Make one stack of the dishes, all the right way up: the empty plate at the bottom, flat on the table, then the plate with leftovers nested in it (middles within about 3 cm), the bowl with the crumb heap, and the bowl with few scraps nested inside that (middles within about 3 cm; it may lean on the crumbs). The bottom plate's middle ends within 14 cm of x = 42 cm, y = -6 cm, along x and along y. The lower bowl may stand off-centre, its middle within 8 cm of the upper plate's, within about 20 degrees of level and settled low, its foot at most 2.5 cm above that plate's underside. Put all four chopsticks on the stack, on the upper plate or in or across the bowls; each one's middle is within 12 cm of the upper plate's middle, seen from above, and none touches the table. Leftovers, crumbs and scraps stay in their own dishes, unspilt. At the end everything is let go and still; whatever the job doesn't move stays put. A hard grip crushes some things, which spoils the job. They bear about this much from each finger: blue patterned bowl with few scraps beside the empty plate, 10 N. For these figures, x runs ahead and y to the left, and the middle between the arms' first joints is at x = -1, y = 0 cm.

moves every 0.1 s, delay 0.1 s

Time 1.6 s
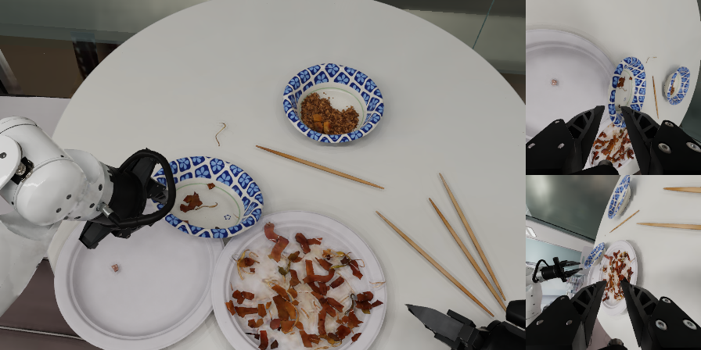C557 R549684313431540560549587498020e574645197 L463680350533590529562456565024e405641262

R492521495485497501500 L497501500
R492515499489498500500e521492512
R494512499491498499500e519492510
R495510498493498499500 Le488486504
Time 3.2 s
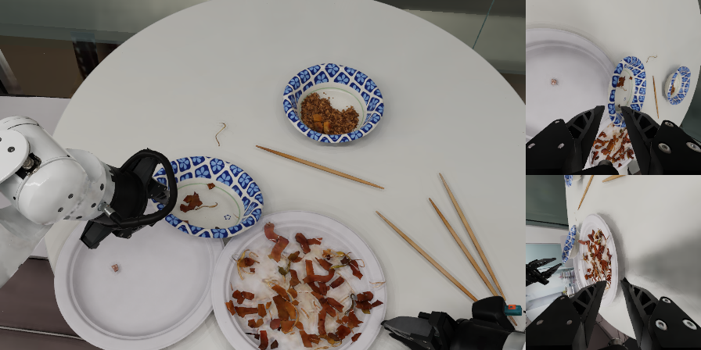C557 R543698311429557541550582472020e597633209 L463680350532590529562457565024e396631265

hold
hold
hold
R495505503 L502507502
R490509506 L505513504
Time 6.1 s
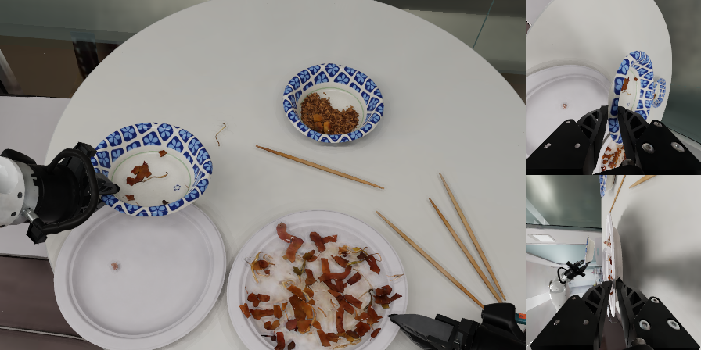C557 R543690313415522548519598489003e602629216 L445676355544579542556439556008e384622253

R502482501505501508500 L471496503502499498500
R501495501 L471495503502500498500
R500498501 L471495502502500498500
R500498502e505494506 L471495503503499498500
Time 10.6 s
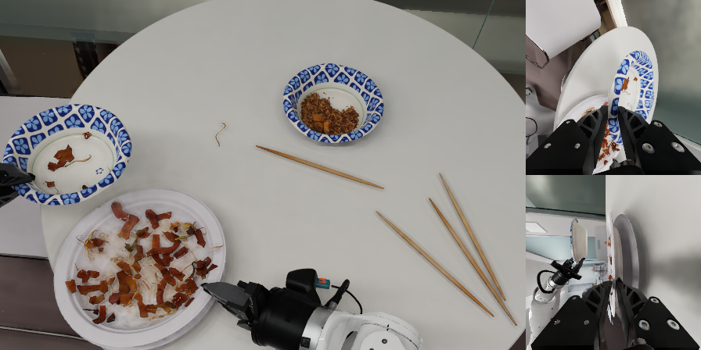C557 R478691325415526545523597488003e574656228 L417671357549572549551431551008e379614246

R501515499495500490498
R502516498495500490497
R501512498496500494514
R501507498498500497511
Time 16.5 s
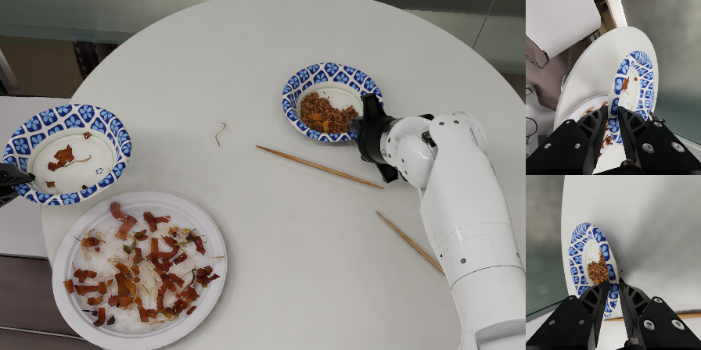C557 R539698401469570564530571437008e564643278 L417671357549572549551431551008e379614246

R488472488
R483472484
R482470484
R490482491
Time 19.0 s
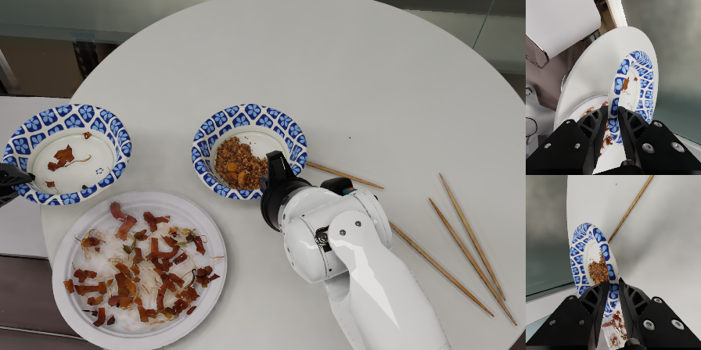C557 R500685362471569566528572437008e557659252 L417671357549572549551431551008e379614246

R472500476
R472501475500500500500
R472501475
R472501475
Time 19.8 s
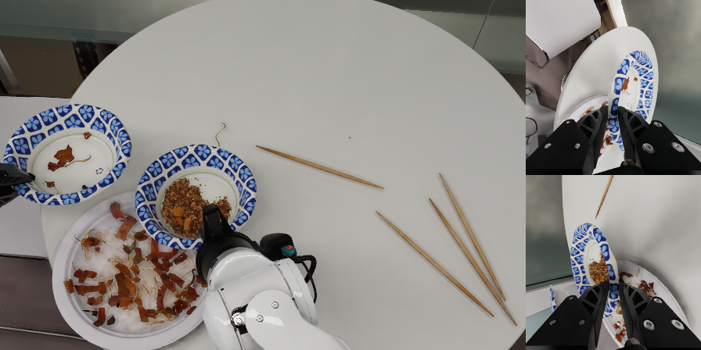C557 R480685342473569567527572436007e549662242 L417671357549572549551431551008e379614246

R473501475
R472500475500500500500
R472500475
R475503477
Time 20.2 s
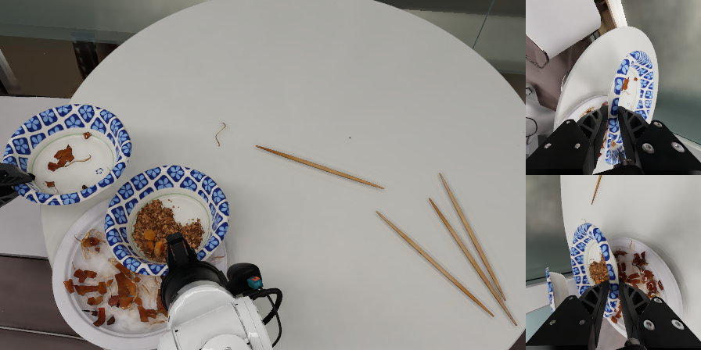C557 R469685332473569567527572436007e544662238 L417671357549572549551431551008e379614246

R479505480499500501500
R483510484
R485515487
R490519490
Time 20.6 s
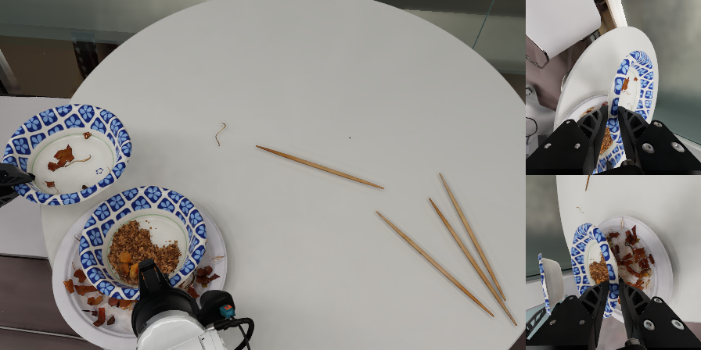C557 R462688325473569567526572436007e540662234 L417671357549572549551431551008e379614246

R492518493
R495515496
R497511498
R499505499500500500512
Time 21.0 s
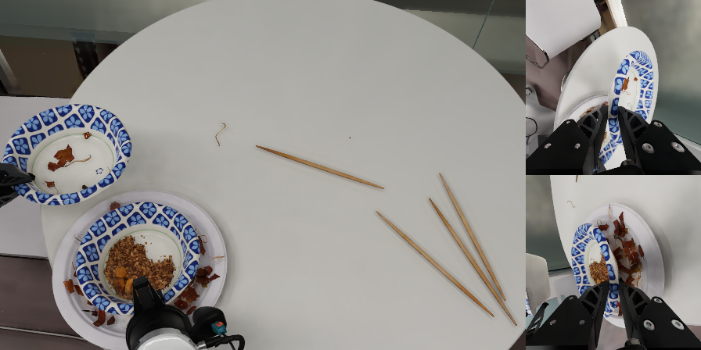C557 R460695322473569567526572436007e539662232 L417671357549572549551431551008e379614246

R500502499500500499512
R499501499500500499507
hold
hold
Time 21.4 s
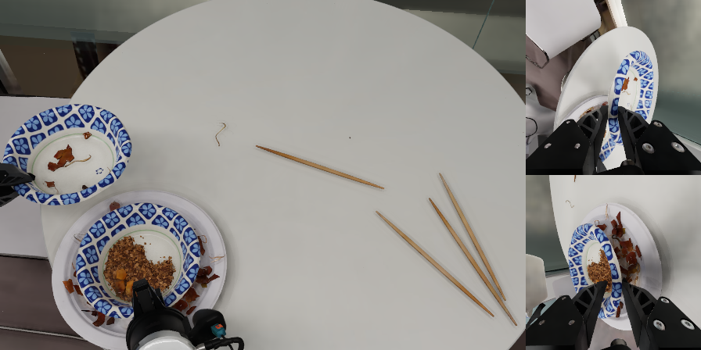C557 R460696322473570567526572436018e539662232 L417671357549572549551431551008e379614246

hold
R502494495
R504489490
R505486487
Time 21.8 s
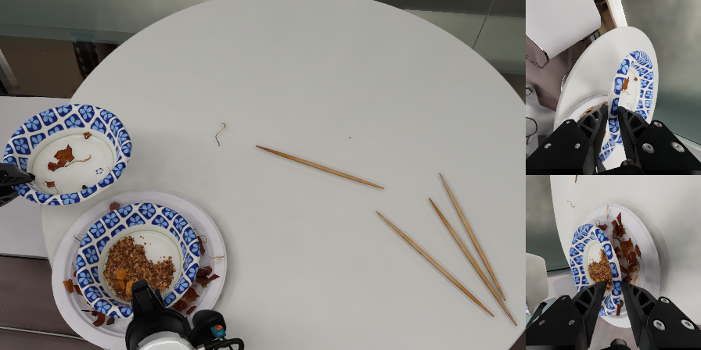C557 R460694321474570567527572436018e540662231 L417671357549572549551431551008e379614246

R505486486
R506483487
R500500500500500500500
R500500500500500500500
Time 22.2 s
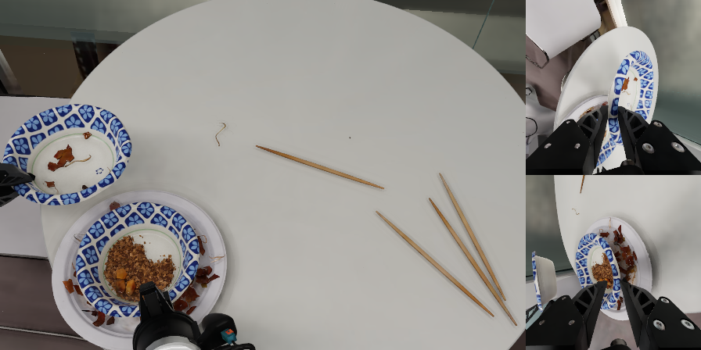C557 R464690319475570567527572435018e542662230 L417671357549572549551431551008e379614246

R496504496
R496504498
R498502499
hold
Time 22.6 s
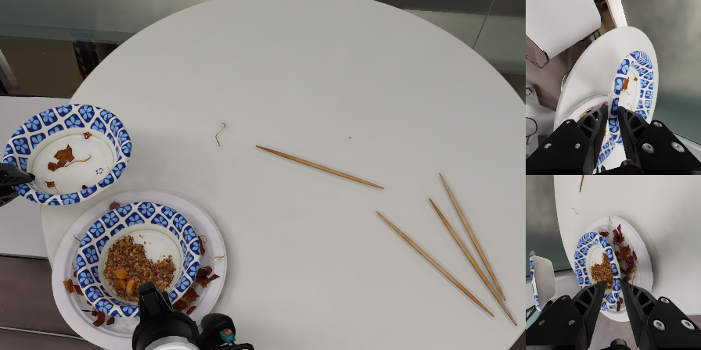C557 R463691319475570567527571435018e542662230 L417671357549572549551431551008e379614246

hold
R499497496499494501500
R500494492498487501500
R511487498499487500500
R516480503499490499500
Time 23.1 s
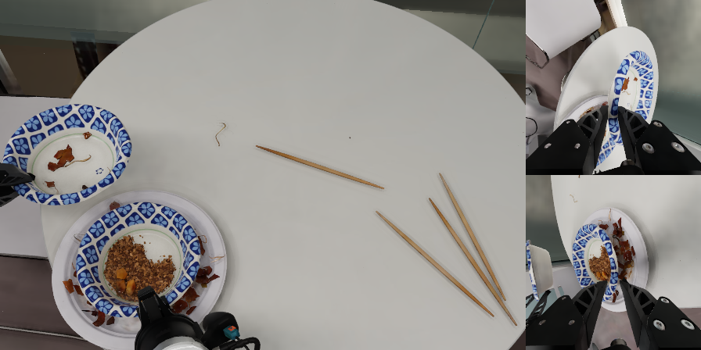C557 R463689316466571561534570437018e546662231 L417671357549572549551431551008e379614246

R521473505499490499500
R524470505499489499500
R526469507499490499500
R525469507499490499500
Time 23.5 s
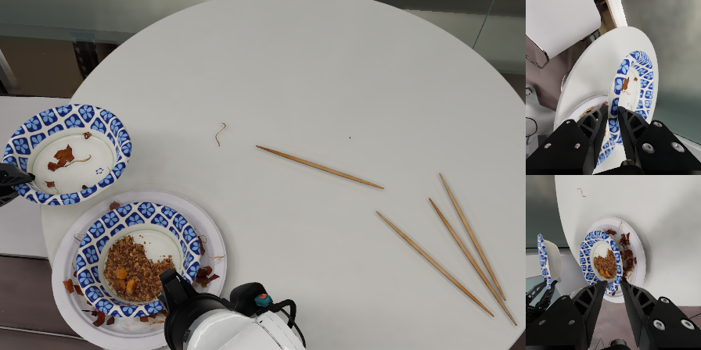C557 R471680317458574552546567442018e555662236 L417671357549572549551431551008e379614246

R516481507501495499500
R507492506
hold
hold
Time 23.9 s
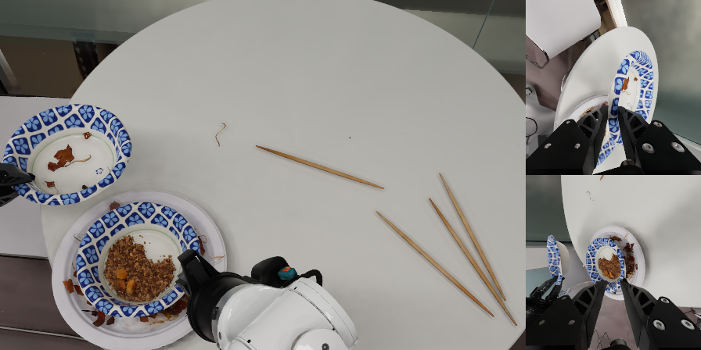C557 R476673318455574549550567445018e559661240 L417671357549572549551431551008e379614245

R514504503500496497524 L507503490
R528507507501493494524 L515505481501501500500
R536507511502493493512 L520507476
R534506510502493493500e535487510 L519508475501502500500
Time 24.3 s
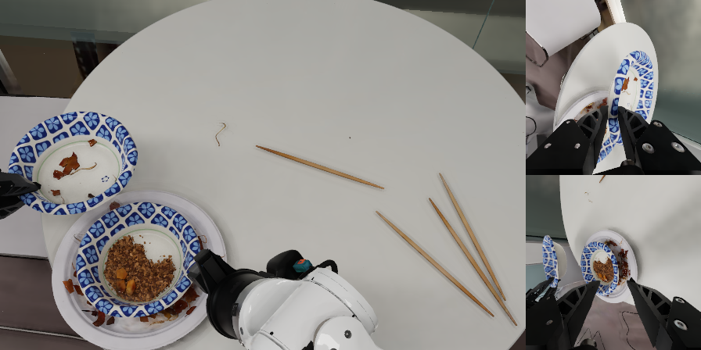C557 R483676320456577546557564449041e565659241 L420672353550571550550430550008e377611242

R534506511502493493500e536484511 L519507475
R533506512502492493500 L519508475500502499500
R534507511502493493500 L520507475
R534507510502493493500 L519508475500502500500
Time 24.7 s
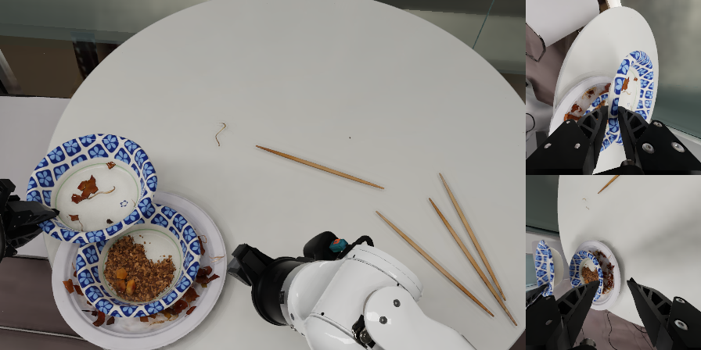C557 R496679323458580543569559458041e578653244 L428674343551570550551429549008e375603237

R534507510501493492500e530479507 L520508475
R534507511501493492500e530477508 L519509474500502499500
R534507510502492493500 L518510475
R534508509501492493500 L517511476
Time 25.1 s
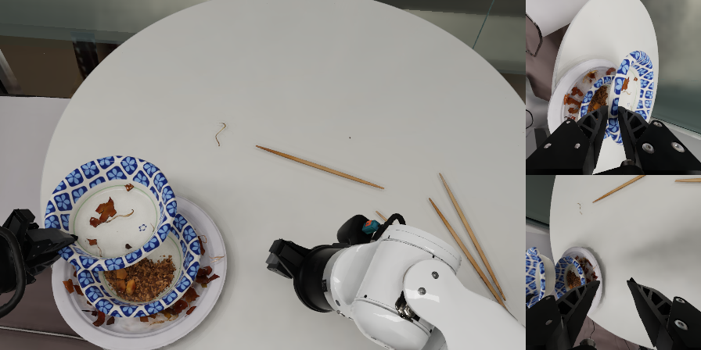C557 R509682327462583540579552468041e589645246 L435677334552569550551428547008e374596235

R535508510501493493500 L515513481500502500500
R534507511502493493500 L512516484
R534507510501493493500 L508517489
R533507509501493493500 L507516492
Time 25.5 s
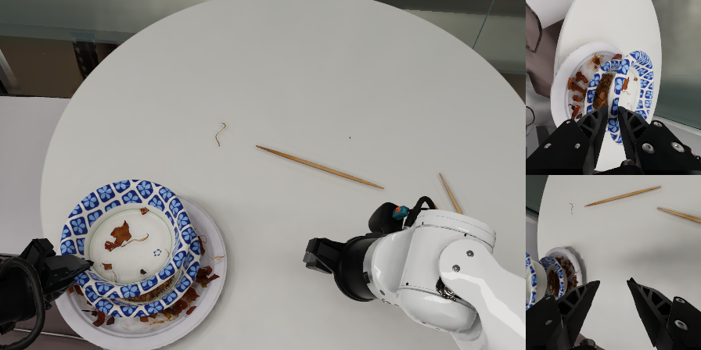C557 R523686330465586537588544479041e596638246 L440682328553569549552428545008e374595235

R534507510502493493500 L504513496
R534507510501492493500 L501511498
R534507510501493493500 L500506499500499499509
R535507510502493493500 L500503499499500499509
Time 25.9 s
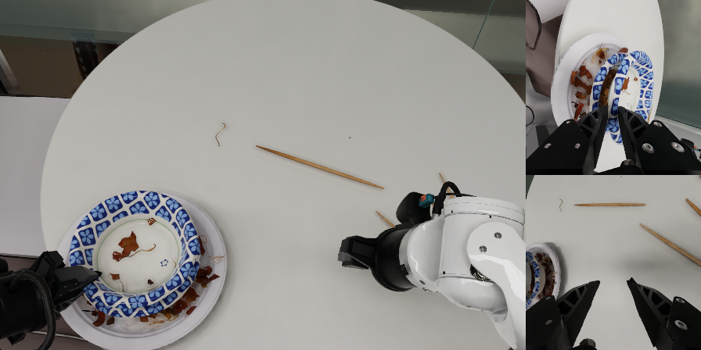C557 R536689334470589534593535491041e601632246 L441687327553569549552427545009e374599234

R534507509501493493500e512480503 L499502499499500500505
R534507509501493493500e512479505
R534508509501492492500
R534509508501492493500
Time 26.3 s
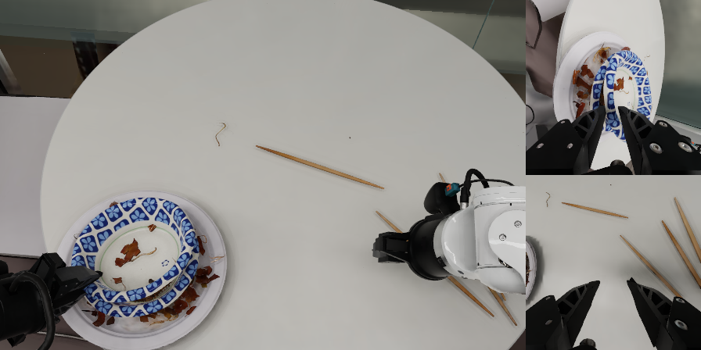C557 R550692338475591533597525503041e605625247 L441687326554569549551427546016e374598234

R534508509501493493500 L496494496
R535507508501493493500e508480506 L491489492
R533507508501493493500e509477508 L490487489
R536508508501493492500 L490488488
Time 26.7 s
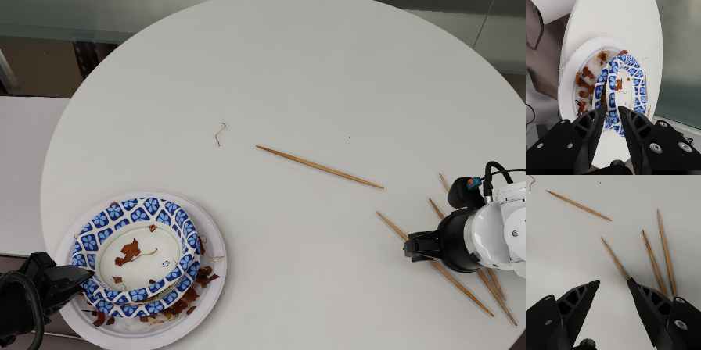C557 R563695342480592533598516515041e608620248 L439684325554568549551427546016e373592235

R519505504500496496500 L495494492
R518504504500497496500 L495491492
R519504505501495496500e503488506 L494485491
R521505505500495496500e504486506 L492485492
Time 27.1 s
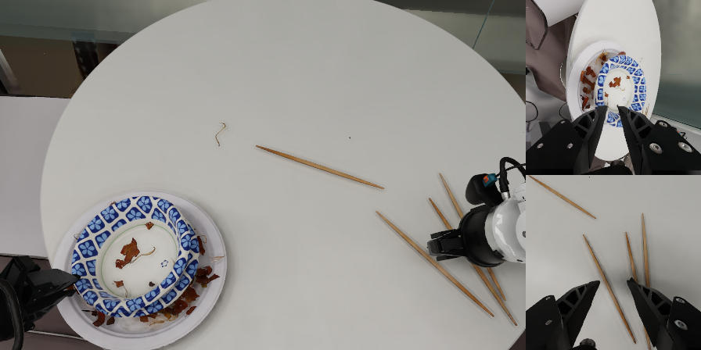C557 R572698344484593532597508523041e609617249 L436679322554569549551427546016e374580237

R514502503500497497500 L497492495
R510502502500498498500 L500498498
R511502503500498498500
R512502503500499497500
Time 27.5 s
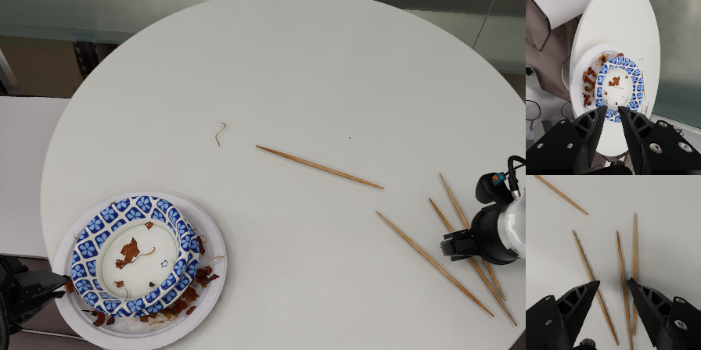C557 R578699345486594532596504528041e610613251 L434676320553569549551428546016e375573238

R509501502501498498500
R506501502e502491504
R508501502500499499500e502490505
R508501502500499498500
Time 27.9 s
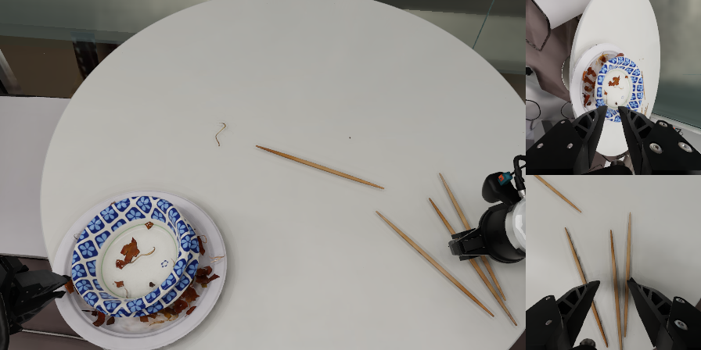C557 R581700346488594532595502530041e610612252 L434676320553569549551428546016e375573238

R507501502500499498500
R505500501
R502500501
hold
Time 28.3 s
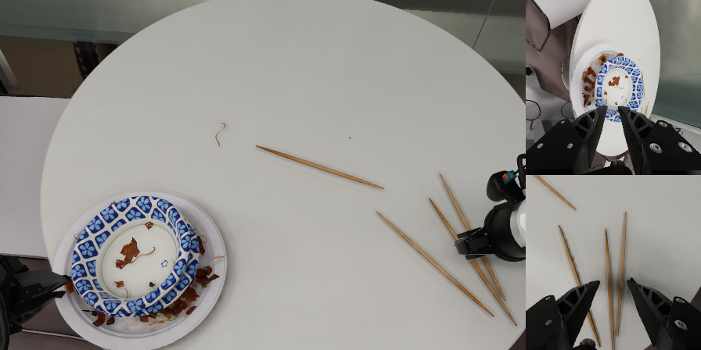C557 R583700347489594532595500531041e610611253 L434676320553569549551428546016e375573238

hold
hold
hold
R500506503 L494505506494496501540
R500513506 L489511512487492502540
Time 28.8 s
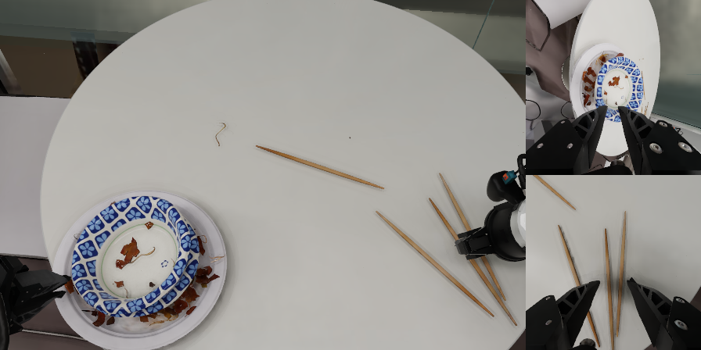C557 R583701347489594532595500531041e610611253 L434677320553570548551429548023e375575238

R500516503 L486511518485490502540
R501515501 L486511519485490502523
R501511499 L486511520486490502510
R500508498 L487509521486489502500
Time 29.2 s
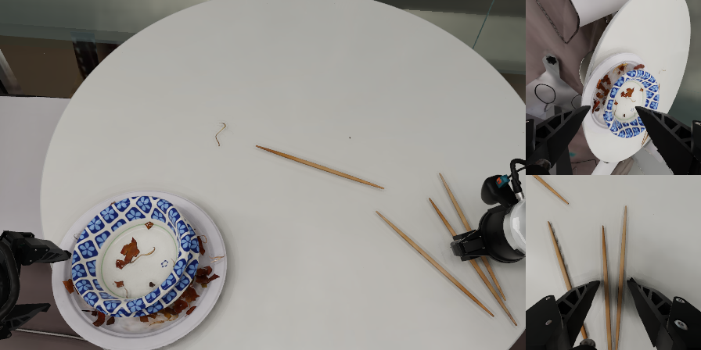C557 R583705348489594532595500532041e608614255 L429683325544582536545445570070e374588236

R500500500 L500500500500500500500
R500500500 L500500500500500500500
R500497502 L495509494493499503500
R500495501 L499500506
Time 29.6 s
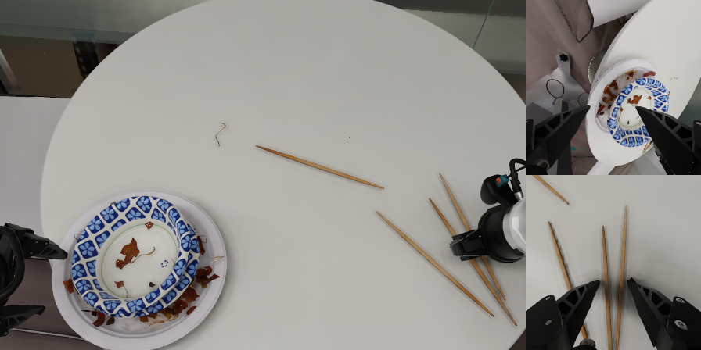C557 R583705349489594532595500532041e608614255 L427685325541586530543453577070e374601234

R500497501 L497498504
L498500501e499495503
L498501501e499495503
L498501500
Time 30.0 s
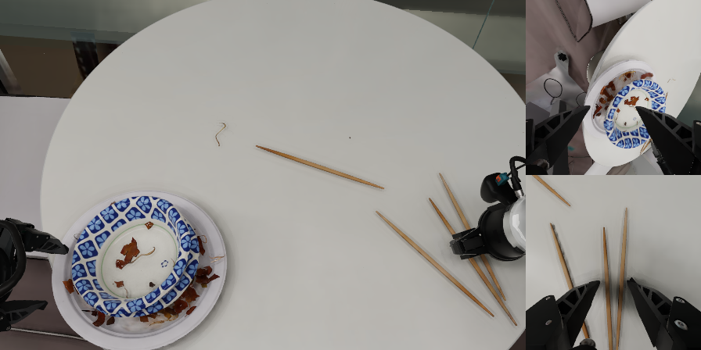C557 R583705349489594532595500532041e608614255 L427685327541586530542452577070e375603235

hold
hold
hold
hold
hold
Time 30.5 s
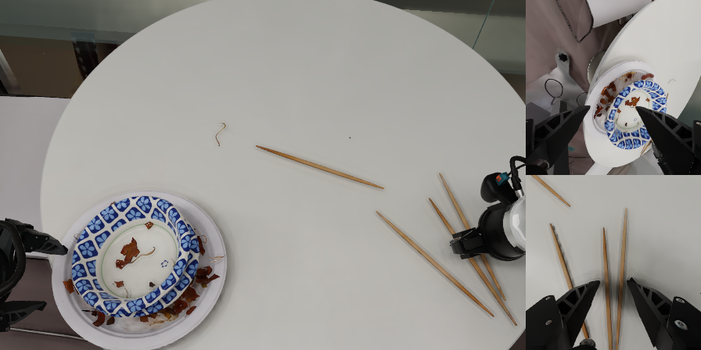C557 R583705349489594532595500531041e608614255 L426685327541586530542453577070e375603235

hold
hold
R501502499501500500500 L494505509493496501500
R502505498 L488510517486491502500
R501506498 L489509524485489501500
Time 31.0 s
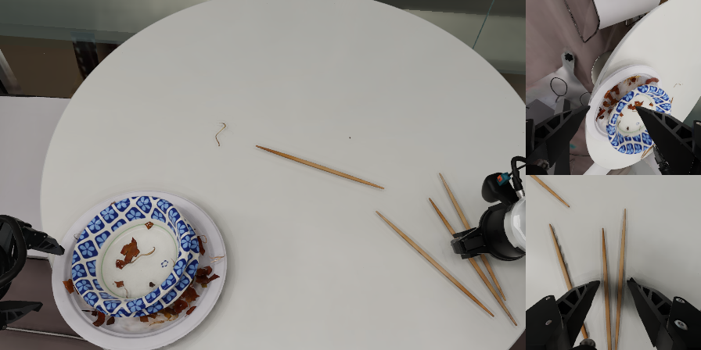C557 R583705349489594533595500531041e609613255 L424687328538589525540460583070e377609237

R500506499 L488509524485490502500e524541534
R499505499500499500460 L487510524486490502500e525532538
R499503498500499500460 L488510524486490501500
R500503498500500500474 L487513523485490502500
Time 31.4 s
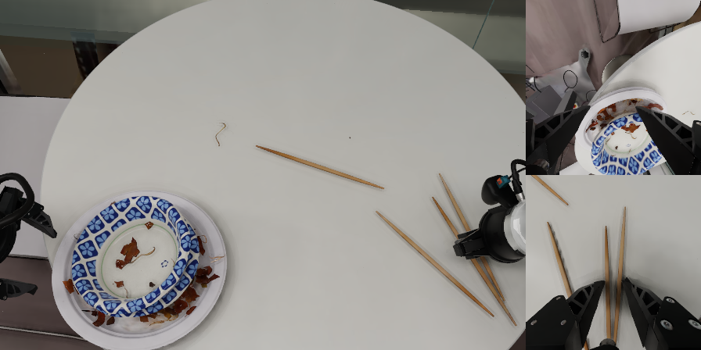C557 R583706349489594534595500532019e609613255 L419692337533594509527481594070e386625251

R501503498500500500489e501494503 L489516522484490502500
R501503498499500500489e501493503 L497524514489493501500
R501503498499499499490 L504530507495496501500
R501503498 L504520500e506501507
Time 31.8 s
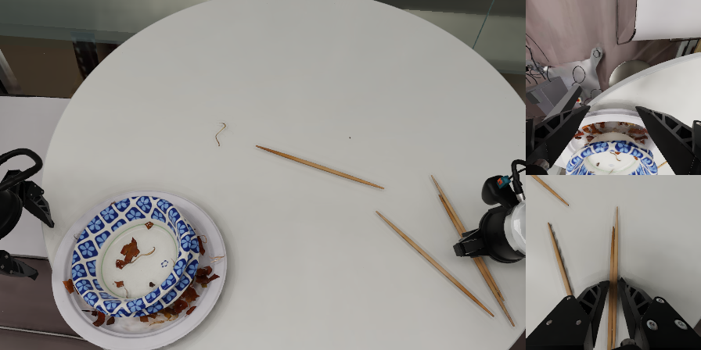C557 R584706349489593534595500532011e609612255 L415700344531595496516499599070e395628267

R500503498 L503505499e500497502
R497490497
R494477496499498500490
R485469498501493501490
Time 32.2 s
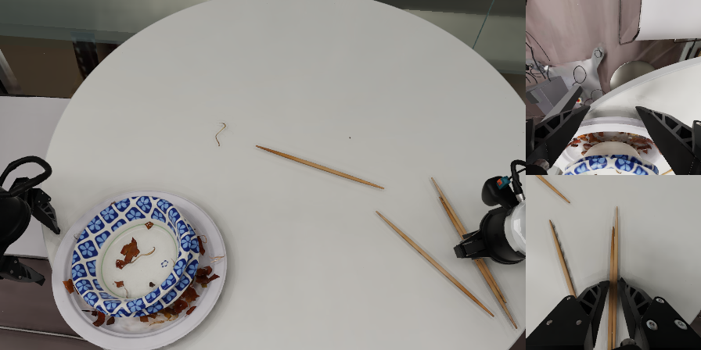C557 R583704348489594532594499533011e609611255 L416703344530595495515500599070e396628268

R478470499501490501490
R475473496500489500490
R475472496501489500490
R475472496501489501490
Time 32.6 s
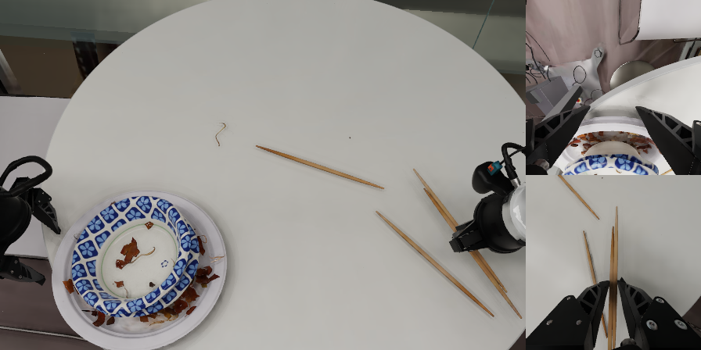C557 R575692346485594531589499545011e611607254 L416703344530595495515500599070e396628268

R477475496500490501490e502486503 Le497495502
R485484498500493500490e501488503 Le497495502
R489488497500495500490 L498500500
R489488496500495500490
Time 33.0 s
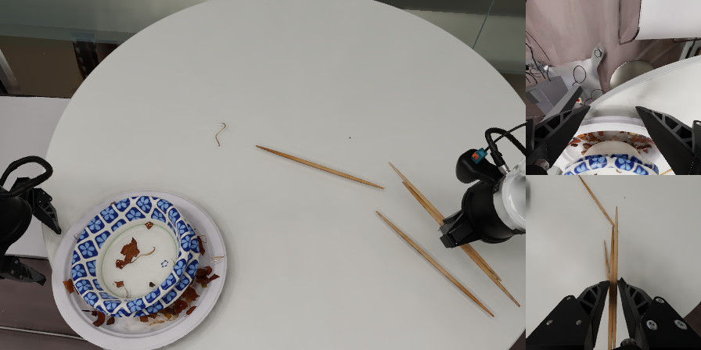C557 R567683345481594529583499556011e612603254 L416703344530595495515500599070e396627268

R488487498501495500490
R490490498500496501490
R492492498500496501490
R494493499
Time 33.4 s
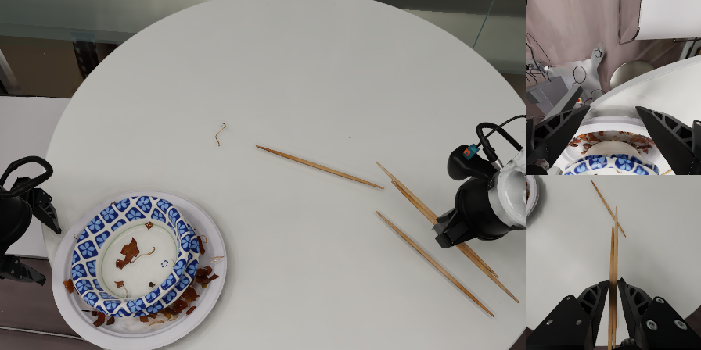C557 R563679344479594528579499561011e612602255 L417703344530595495516500599070e396627268

R495495498500498500490
R495495498500498500490e501491503
R495495499500498501490e501490503
R496495499500497500490
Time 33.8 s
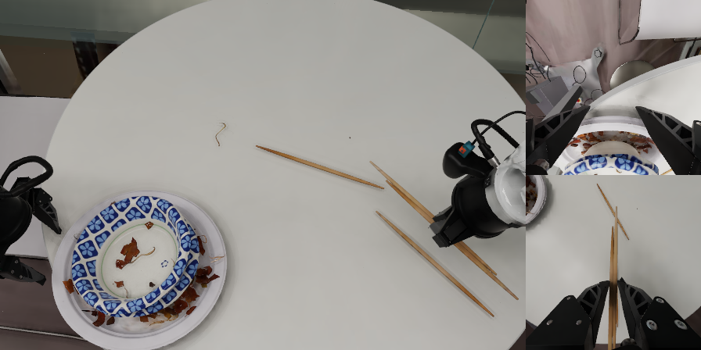C557 R561677343478594527577499564011e612600255 L417703344530595495516500599070e396627268

R497497499
R497498499
R498500499
hold
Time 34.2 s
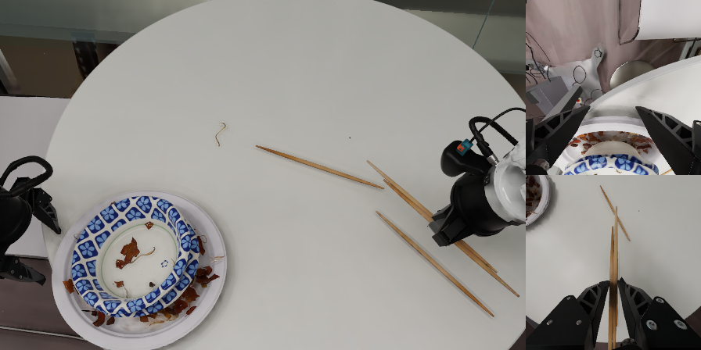C557 R561676343478594527576499565010e612599255 L416703344530595495515500599070e395627268

hold
hold
hold
hold
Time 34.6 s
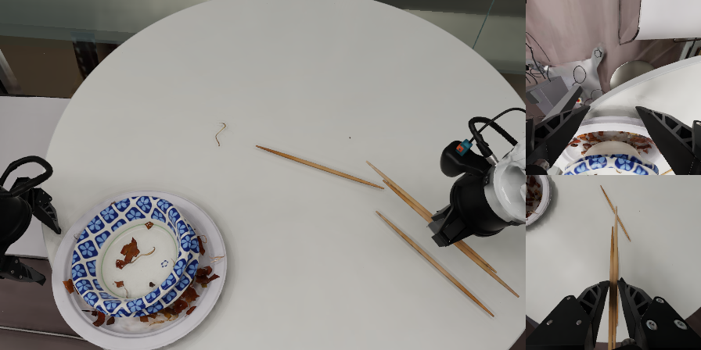C557 R560676343478594527576499565010e612599255 L416703344530595495515500599070e395627268

hold
hold
L506500499
L513500498
L517501497
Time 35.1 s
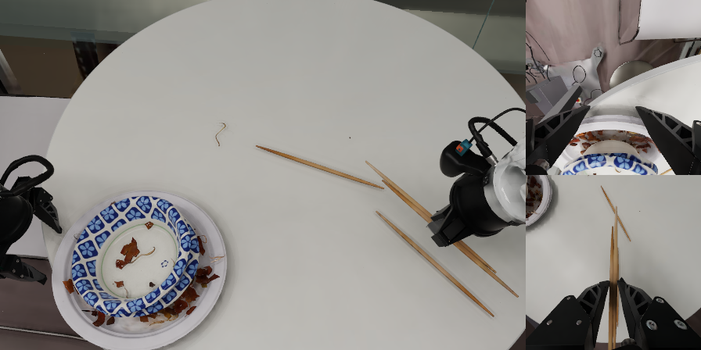C557 R560676343478594527576499565010e612599255 L418703344530595495515500599070e395627268

L517501496
L523501495
L528501495
L532501494
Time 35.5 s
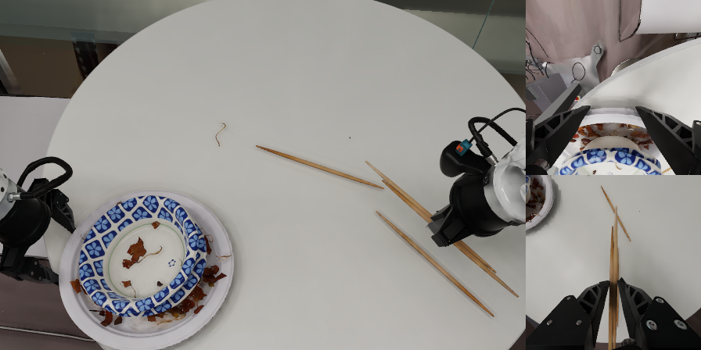C557 R560676343478594527576499565010e612599255 L425703343530595495514500599071e396628267

Re500493502 L532501494
Re500492502 L532501493
L532501493
L532501494
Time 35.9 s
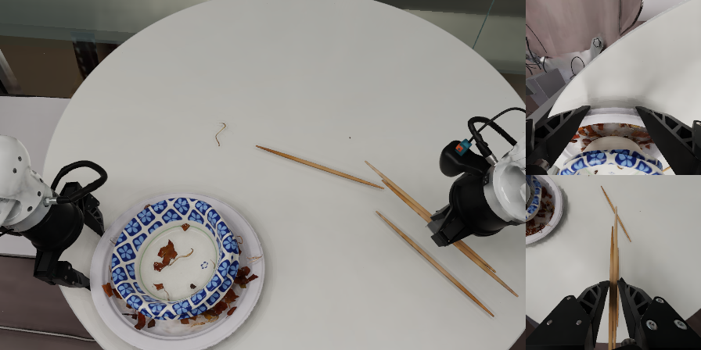C557 R560675343478594527576499565010e612597256 L437703341530595495514500599071e398631267

L533501494
L532501493
L532501493e505502504
R487499497500496500490 L532501493e505501505
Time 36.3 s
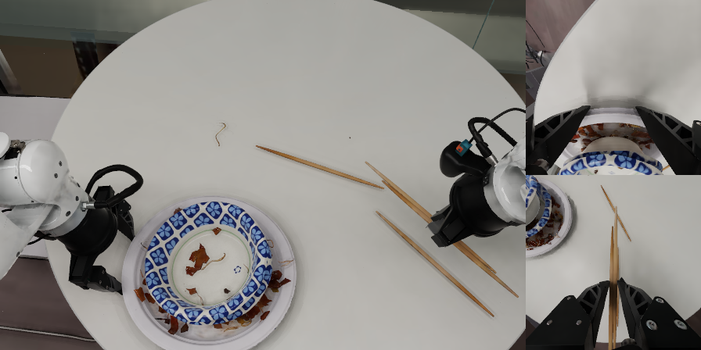C557 R560676343478594527576499565010e612597256 L449703339530595495514500599071e400633268

R474499494500492500490 L532499494
R466499492500490501490 L532499494
R467500492500490500490e495493514 L532499494
R467499492500489500490e494492516 L532499494
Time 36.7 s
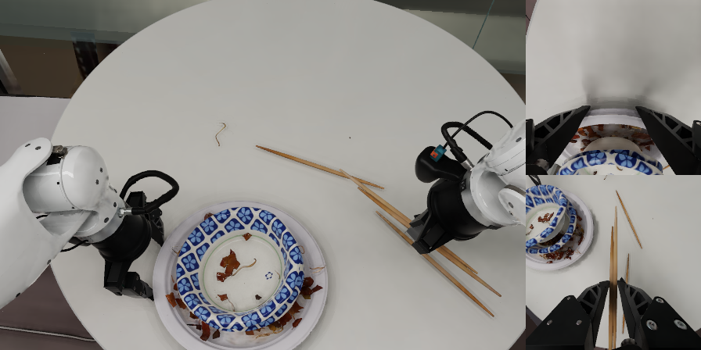C557 R551675340475594525569499573010e611597259 L461703337530595495514501599071e403634270

R468499493500489500490 L532499495
R468500493499490500490 L526499496
R467499492499490500490 L521499496e505498507
R468499492500490499490 L504496499e497493504
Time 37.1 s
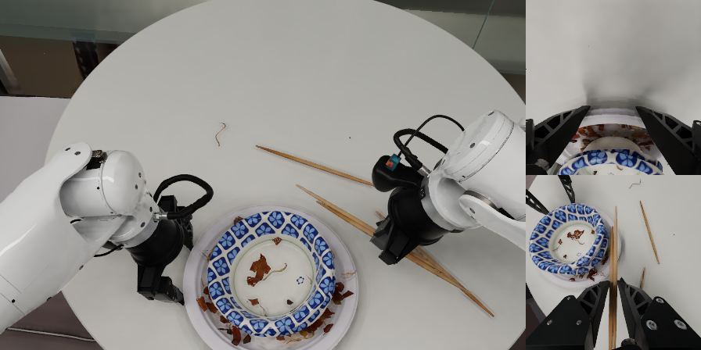C557 R537675337471594520557500582010e608596266 L472703335530595495515501599071e407636272

R469499492500490499490 L490492501
R469499492500490500490e489489519 L481486504
R469499492500490500490e488487520 L482480504
R483500496500494499490 L481474505
